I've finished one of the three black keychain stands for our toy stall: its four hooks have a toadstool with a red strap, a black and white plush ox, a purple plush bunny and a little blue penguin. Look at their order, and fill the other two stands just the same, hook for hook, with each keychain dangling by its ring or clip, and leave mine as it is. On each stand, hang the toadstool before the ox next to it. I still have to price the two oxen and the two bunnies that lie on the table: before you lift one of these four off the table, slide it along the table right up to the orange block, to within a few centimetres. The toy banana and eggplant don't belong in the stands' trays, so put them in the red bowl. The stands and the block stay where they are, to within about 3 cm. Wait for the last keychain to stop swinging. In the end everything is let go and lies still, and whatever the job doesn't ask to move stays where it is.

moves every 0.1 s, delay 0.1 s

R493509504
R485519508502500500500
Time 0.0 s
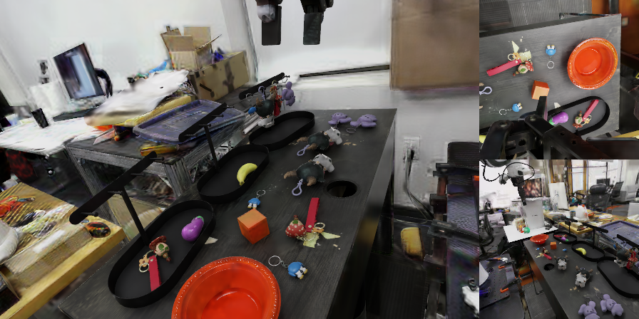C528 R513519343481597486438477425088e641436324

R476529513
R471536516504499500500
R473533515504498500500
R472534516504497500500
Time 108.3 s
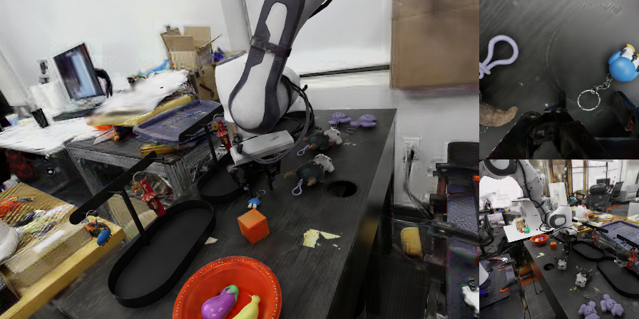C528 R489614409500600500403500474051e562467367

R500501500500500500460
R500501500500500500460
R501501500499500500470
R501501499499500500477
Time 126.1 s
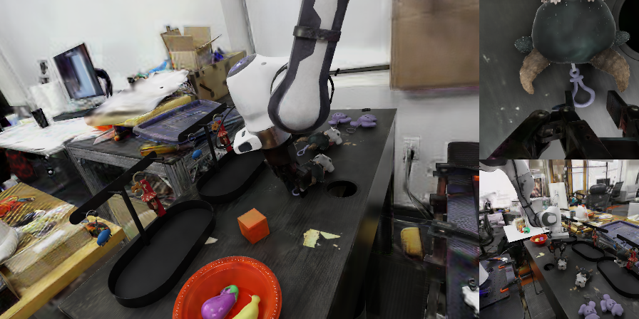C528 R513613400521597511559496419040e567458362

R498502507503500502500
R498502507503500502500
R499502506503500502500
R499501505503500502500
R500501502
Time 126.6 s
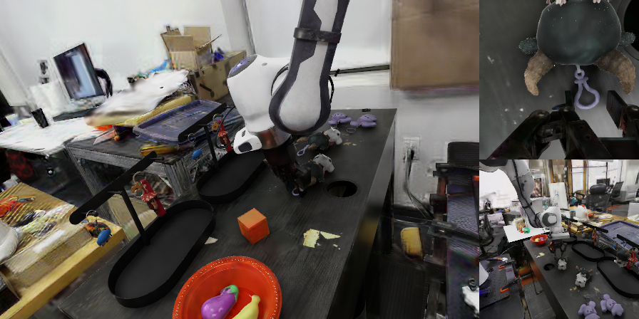C528 R513613401520597512559498419040e567459362

hold
R501500498
R501499497
R502499498
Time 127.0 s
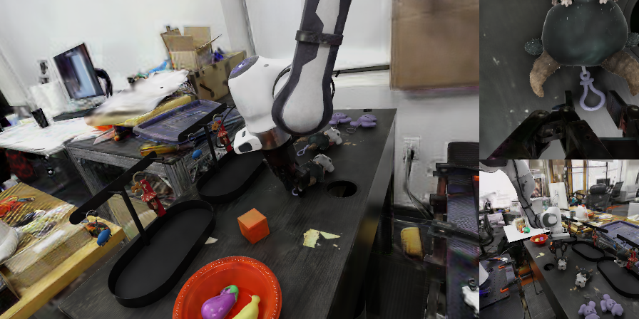C528 R512613402519597513559500419040e567459362

R502499498
R502499499
R502498500
R501498500
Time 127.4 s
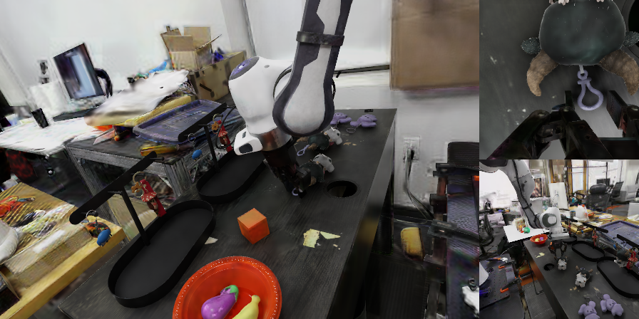C528 R513614401519597514559500419040e567459361

R501498500
R500498500
R500498500
R500498500499500500460
R500498500499500500460
R500498499499500500462
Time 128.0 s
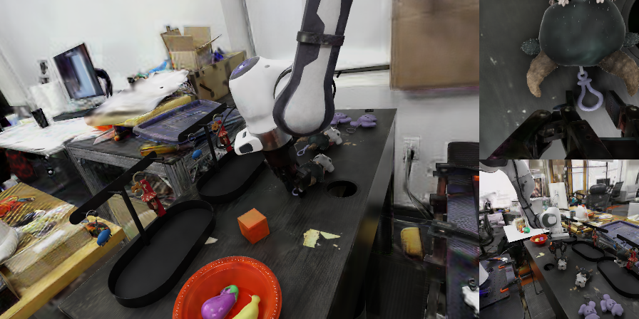C528 R513614401519597514559500419033e567459361

R501498499499500500472
R501499499499500500472
R501499499499500500473
hold
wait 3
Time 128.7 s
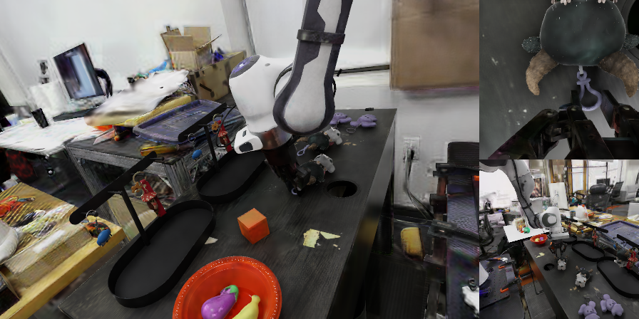C528 R513613402518597514559500419028e567459361

R499495498
R497490497
R489490495497505505490
R483491492494509508490
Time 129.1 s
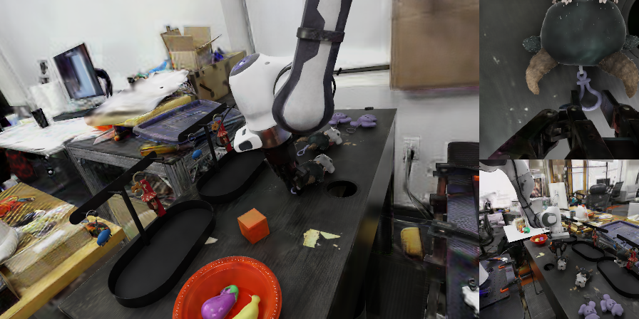C528 R512613402518597513559500419028e567458362

R474495491494515508490
R467498492496520506490
R462501493499523504490
R459504493500525501490
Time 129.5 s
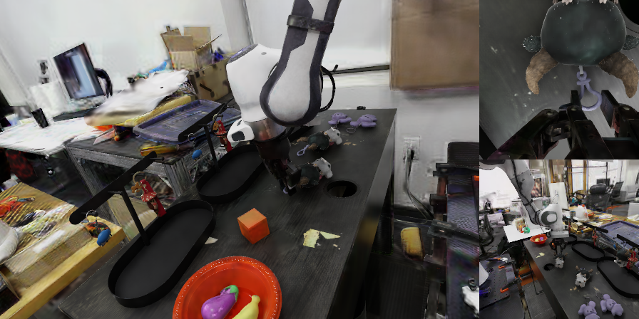C528 R506609399511599505546500411028e569457363

R460507494500527499490
R461510496500527498490
R463512498501527498490
R465513500501527497490
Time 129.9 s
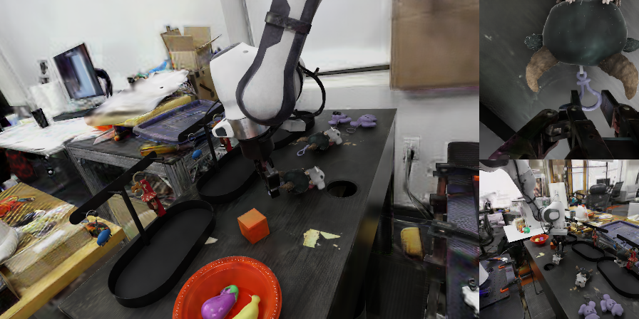C528 R497607397510600501523499403028e567459362

R468514501501528497490
R470513503501528497490
R472513505502528497490
R474512506502527497490
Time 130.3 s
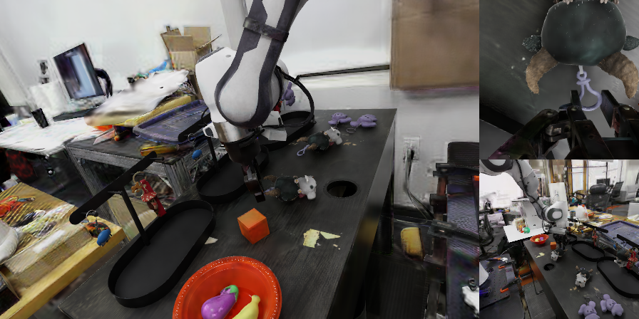C528 R489608396510600497496498400028e563463362

R476512506502527496490
R477512505501527496490
R479512505501528496490
R481512505502526497490
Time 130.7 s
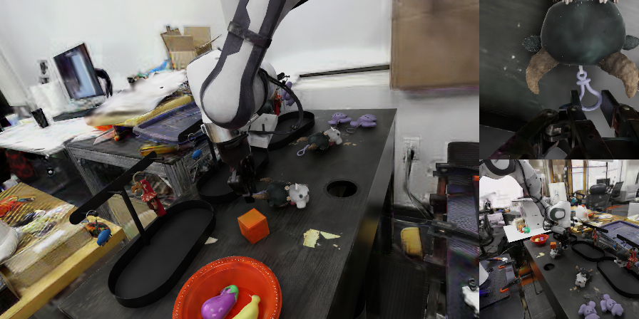C528 R484608397509599494470497405028e560467362

R485512505502520497490
R486511504502520496490
R487511504502522496490
R486510505502525496490
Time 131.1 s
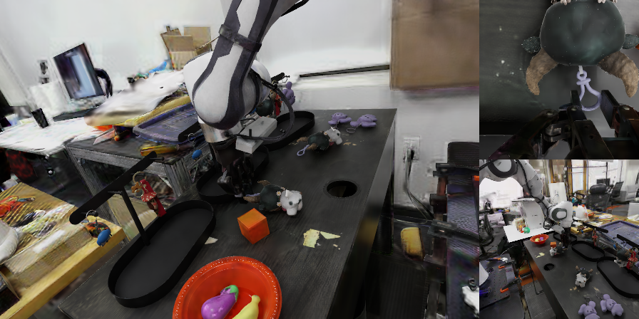C528 R480609397508599492450497413028e558469362

R486511505502526496490
R489511504502519496490
R491511503502512497490
R494510502502506497490
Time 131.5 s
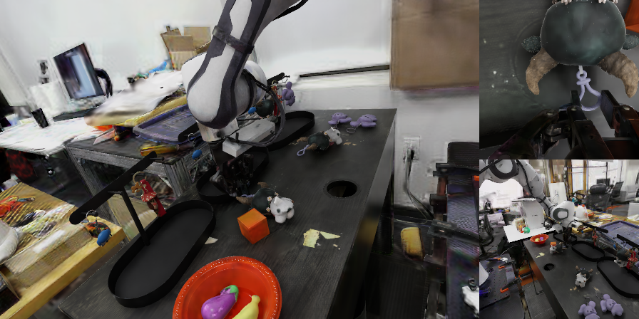C528 R478609398506599490433497426028e557471362

R495510501502504497490
R495510501502502497490
R495509501502502497490
R496509501502501497490
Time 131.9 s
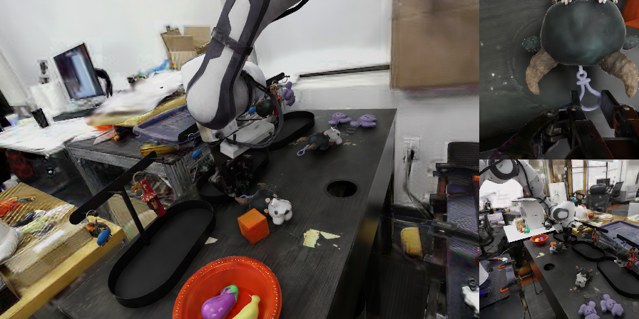C528 R477609399506599490431497428028e557471362

R497507501
R498504501
hold
R501499502
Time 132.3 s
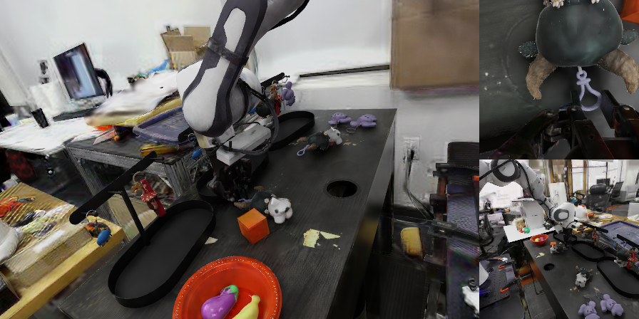C528 R476612398509599492430500429028e554474360

R502498501
R502498500
R502498499
R502498499
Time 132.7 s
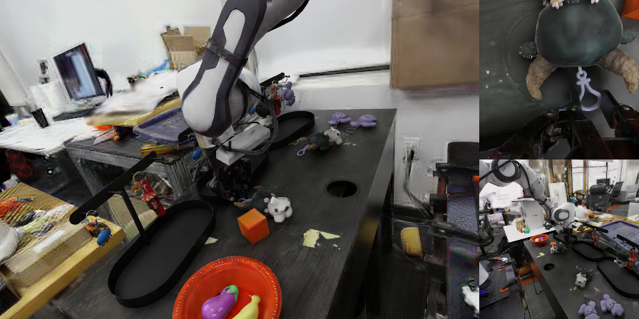C528 R476612399509599492430501429028e554474360

R502498499
R502498499
R502498499
R502498499
R502490498
R503482498
R505470497500497503490
R508462496502494506490
R514453494504488510490
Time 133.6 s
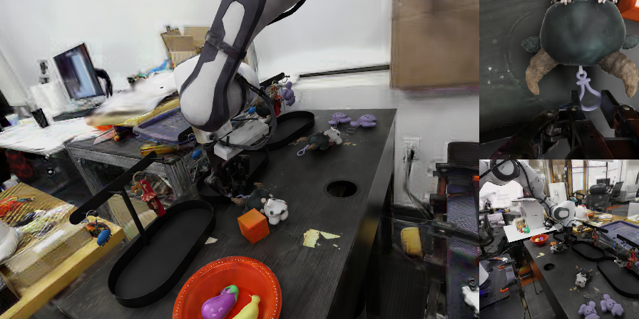C528 R475608399508599492430500428028e556471360

R517447492507484515490
R520444490509481517490
R522442488510480518490
R523441489511480518490
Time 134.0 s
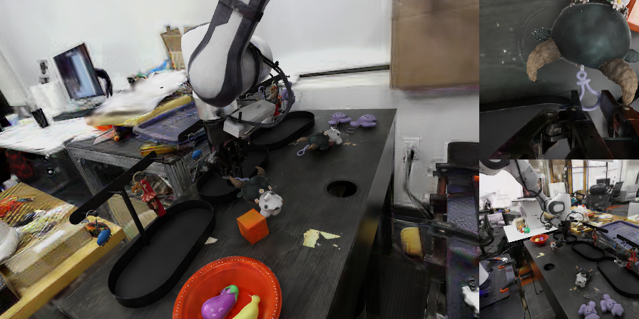C528 R477594399496600498441496420028e565459357

R523441491512481518490
R520439500513488520490
R518438508513493522490
R512441522514499523490
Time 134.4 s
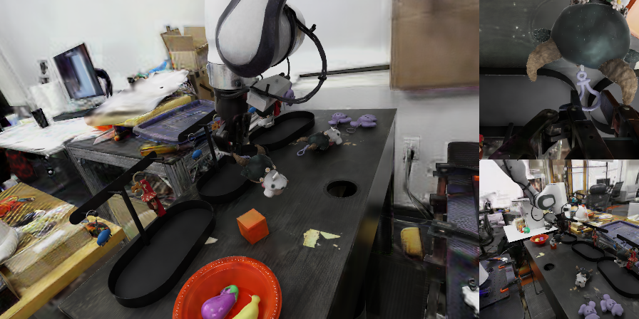C528 R480577398478597507454496411028e578447353

R507445532514502523490
R502459539514503522490
R498472543514504521490
R497485535511503516490
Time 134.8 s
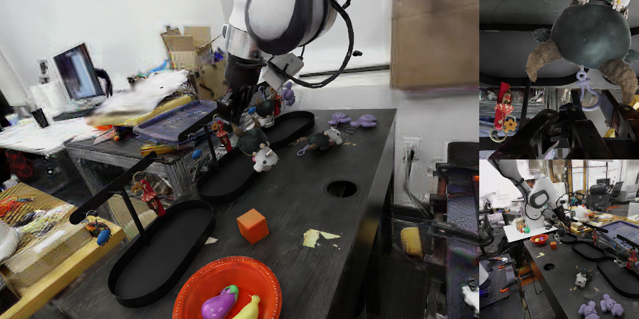C528 R481563407460590519453497412028e588441351

R495500536512503516490
R490510538513504518490
R491513530510503514490
R487518529508502511490
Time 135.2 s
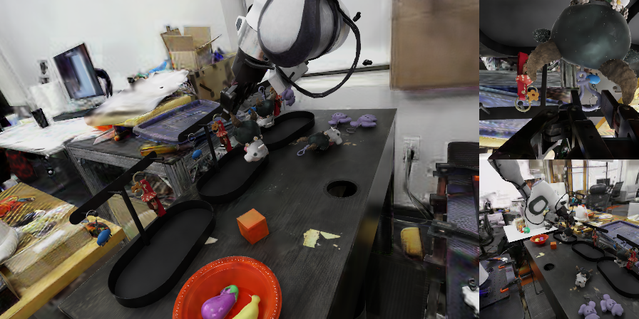C528 R480560419445577532448499414028e587443357

R481515526507501509490
R476510526507501509490
R477506521506500507490
R477506518505499506490
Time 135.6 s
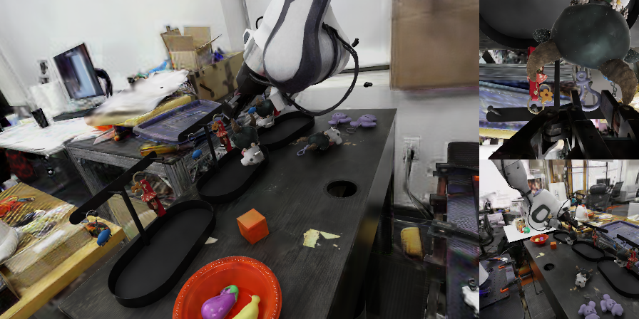C528 R478565425441572537446499416028e582449364

R478504516505499506490
R479503515505499505490
R480503514504499505490
R482502513504499504490
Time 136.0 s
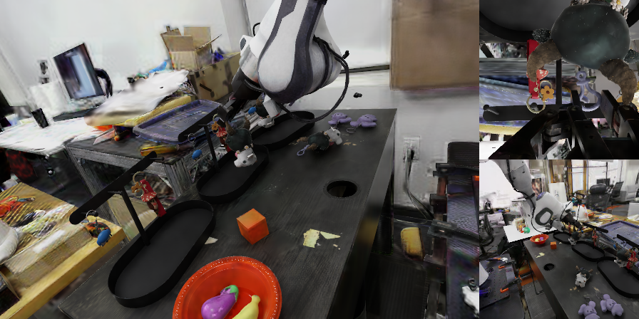C528 R474566428439569539446499416028e578452367

R483502512504499504490
R484502512504499504490
R484502511504499504490
R486502510504499504490
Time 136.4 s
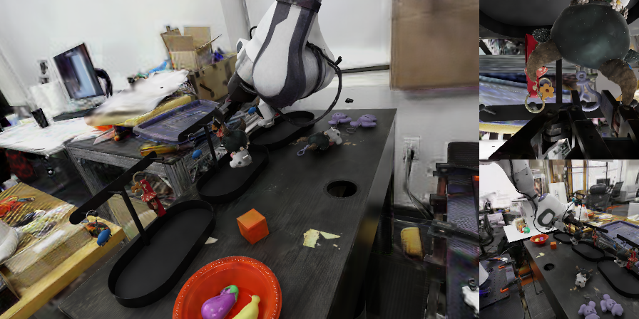C528 R471567430438568539445499416028e576455369

R489501508504499503490
R491500507504499503490
R492499506504499503490
R493498505504498503490
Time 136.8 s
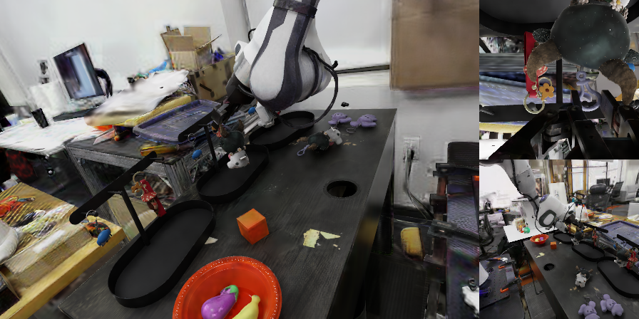C528 R470568431438567540445498416028e575456370

R493499505504498502490
R495500504503499502490
R496501503
R498500502
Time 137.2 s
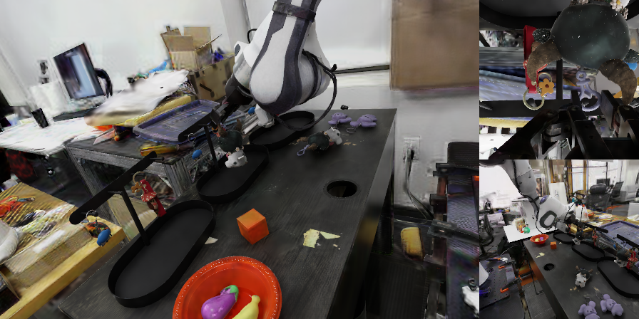C528 R469568432436565541446500416028e574457371

hold
hold
hold
hold
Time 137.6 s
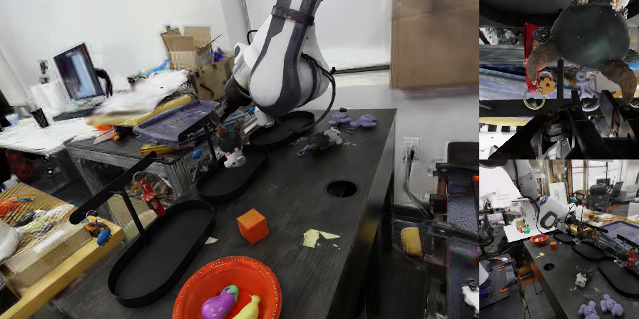C528 R468568433435564542446500416028e574458372

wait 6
R498501501
R494502503
R491503505
R488505507
R489506506
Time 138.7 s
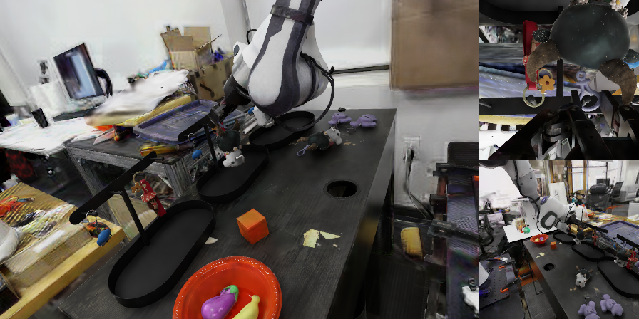C528 R467567433435564542446500416028e573459372

R488508506
R488509506
R489508505
R488508505
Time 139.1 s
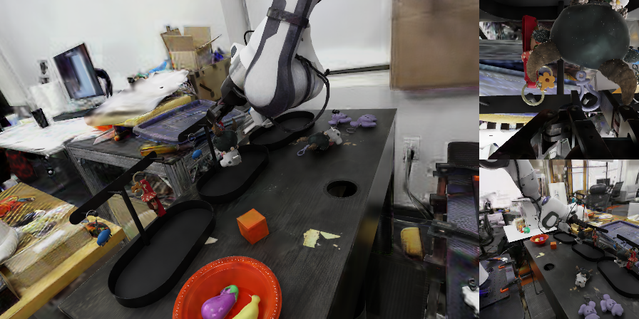C528 R465567435435563542446500416028e573460372

R488508505
R488508505
R490507504
R492507502
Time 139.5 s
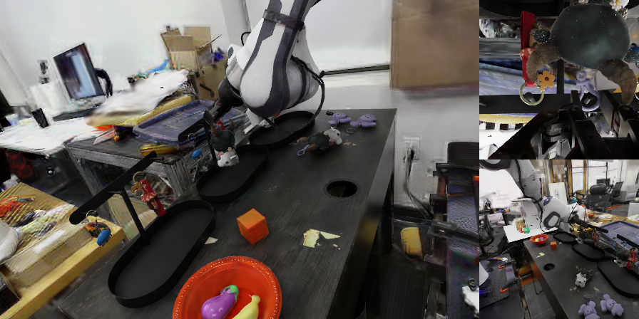C528 R463568436434563542446500416028e572461373

R494507501
R495507501
R495507501
R495507501
R495505502
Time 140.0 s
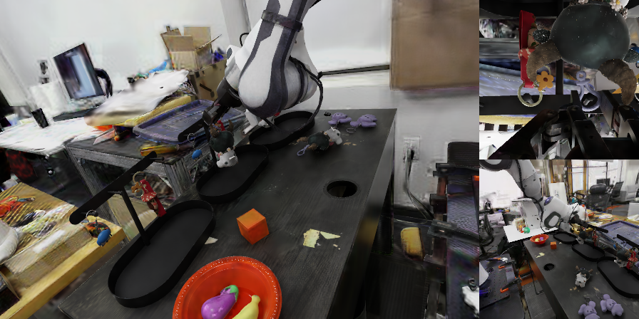C528 R463568436434563541446500416028e571461373

R497504502
R499502501
hold
hold
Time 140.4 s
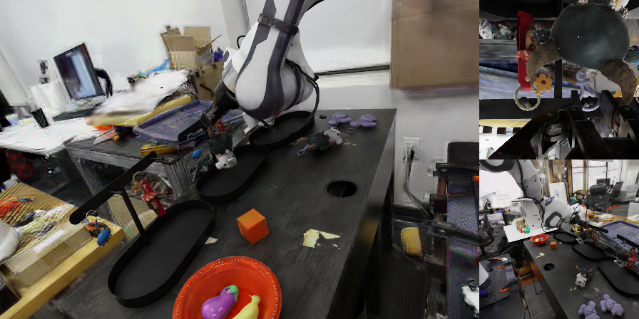C528 R461570436435564541447500415028e570463373

hold
R502499500
R502499500
R502499500
R502499500
R502499500
hold
R502499500500500499518
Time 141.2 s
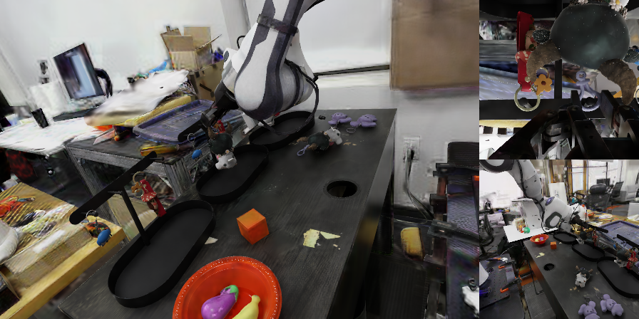C528 R461570436435564541446500416028e570463373

R502499500500500500518
R502499500500500500518
R501499499499500500511
hold
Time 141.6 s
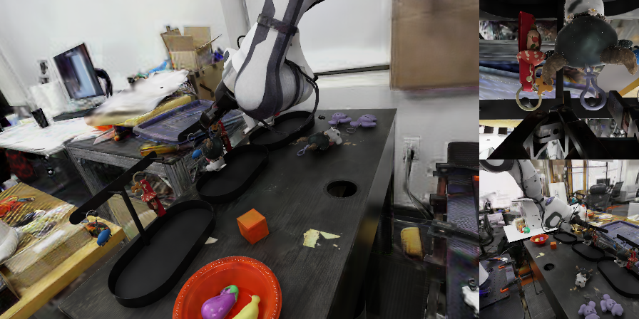C528 R461570437435564542446500416043e570463373

R501499498
R501499498
hold
hold
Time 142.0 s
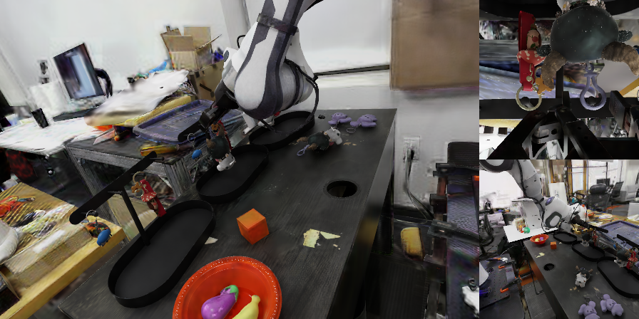C528 R461570437436564541446500416045e570463373

hold
hold
hold
hold
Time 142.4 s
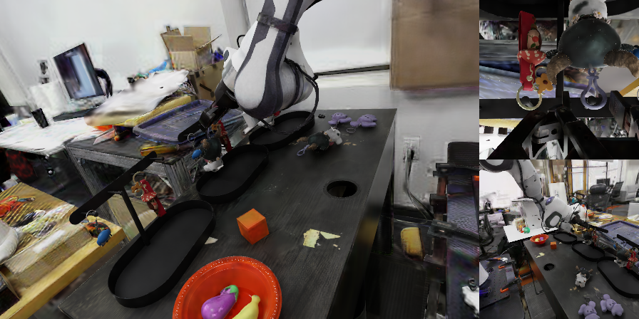C528 R461569437436564541446500416045e570462373

hold
R507497495
R514493491
R527490486
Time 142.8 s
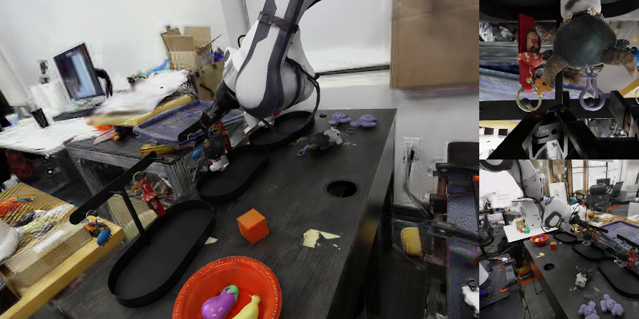C528 R462570436436565541446500416045e571462373

R537487483
R533488485
R531493491499501494500
R528498496497502488500
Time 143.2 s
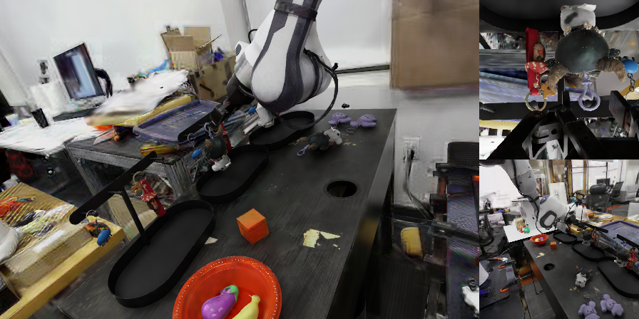C528 R470568433436566540446499416045e575457372

R526504502495503482500
R525506507494503478500
R523508508494502477500
R519508510493502477500
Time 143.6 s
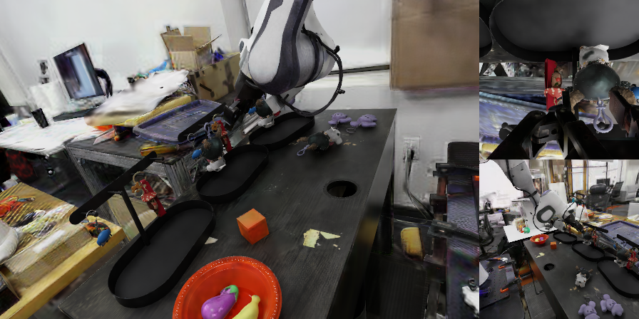C528 R480571432449578537444503417045e578451364

R517509513493502478500
R515511517494502478500
R514512519494502478500
R513514523494502478500
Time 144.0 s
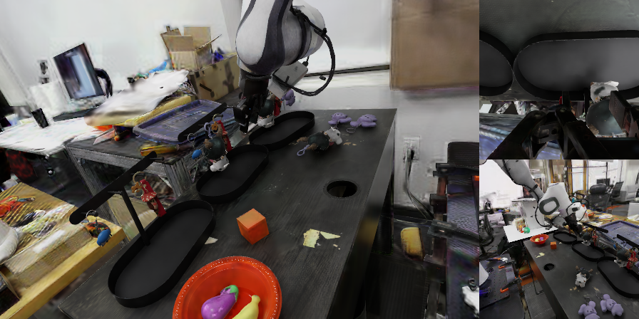C528 R490575432471592527443507418045e576449354

R512517526498495480500
R511518528500488482500
R512520528501482483495
R514521529500478484495
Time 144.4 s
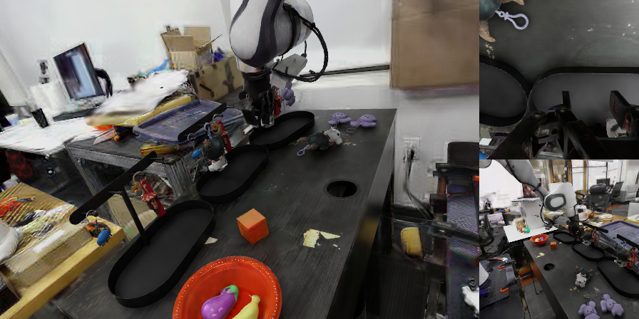C528 R500580435493598518449511415045e572451354

R515520530499476485500
R514520529498475486500
R513521527496475487500
R513521527495475487500
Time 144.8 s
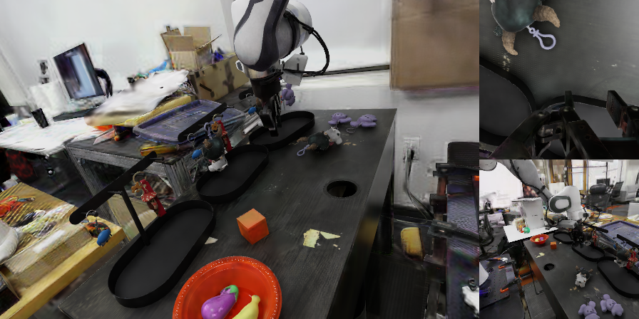C528 R509586440505599512469514406040e570454359

R511520526494477489500
R507519525495479490500
R503517523496481492500
R496512520498486495500
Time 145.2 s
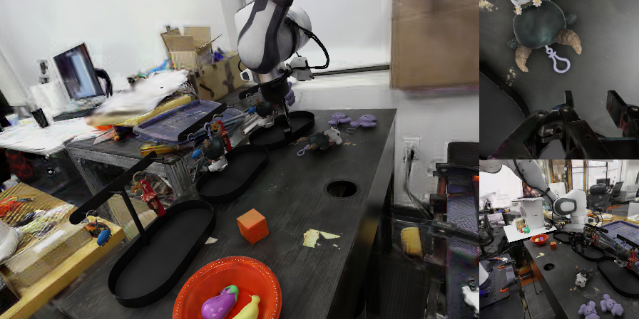C528 R518591443515599506490507401040e569458364

R493511518498488496500
R493509517499489497500
R493509517499490497500
R494509517499490498500
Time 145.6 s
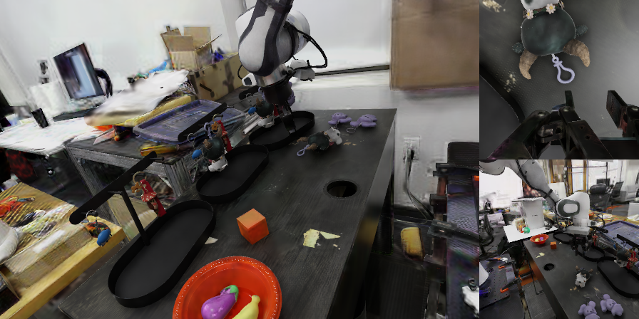C528 R521594445519598503499503400040e568460367

R493509517499491498500
R493509517499491498500
R493509517499491497500
R491507516500493498500
